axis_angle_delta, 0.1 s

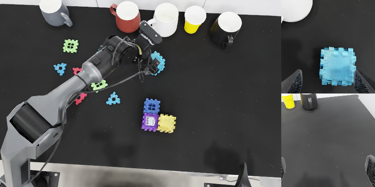R 97 -330 201, 89 -12 -44, -15 -99 -2, 100. L 438 -29 79, 36 -35 -87, -70 -71 0, 66. Camera 98 -28 798, 28 2 -96, 8 -100 0

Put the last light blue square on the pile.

right position: 0.0 0.0 0.0
left position: 1.7 8.0 -0.2; rotation: -0.09 0.00 1.00 10.5; gripper: 6.7
